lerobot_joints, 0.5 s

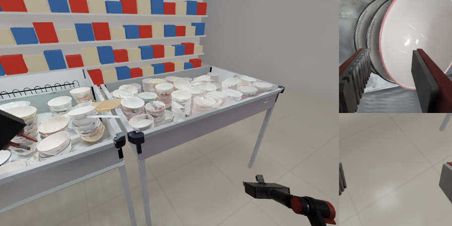R joints 113 -77 -85 -76 17 52 -8, 615 -409 -115, 75 -1 -67, -2 -100 -1, 70. L joints -141 -62 80 -78 -43 111 -40, 601 560 153, 44 -35 -82, 55 -62 56, 31. Torso joints 397. Base. Camera 100 -2 582, 87 0 -50, 0 -100 0
{"right_j1.pos": 113.2, "right_j2.pos": -76.9, "right_j3.pos": -85.2, "right_j4.pos": -75.9, "right_j5.pos": 16.9, "right_j6.pos": 52.5, "right_j7.pos": -7.8, "right_grip.pos": 100, "left_j1.pos": -141.0, "left_j2.pos": -61.8, "left_j3.pos": 79.6, "left_j4.pos": -78.2, "left_j5.pos": -43.3, "left_j6.pos": 110.6, "left_j7.pos": -40.5, "left_grip.pos": 44, "t1.pos": 397.0, "forward.pos": 0.0, "left.pos": 0.0, "turn_left.pos": 0.0}

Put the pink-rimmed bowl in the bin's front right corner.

{"right_j1.pos": 113.2, "right_j2.pos": -76.9, "right_j3.pos": -85.2, "right_j4.pos": -75.8, "right_j5.pos": 16.9, "right_j6.pos": 52.5, "right_j7.pos": -7.8, "right_grip.pos": 100, "left_j1.pos": -138.6, "left_j2.pos": -63.2, "left_j3.pos": 79.6, "left_j4.pos": -77.1, "left_j5.pos": -42.2, "left_j6.pos": 107.0, "left_j7.pos": -39.2, "left_grip.pos": 43, "t1.pos": 397.0, "forward.pos": -0.1, "left.pos": 0.0, "turn_left.pos": 0.0}
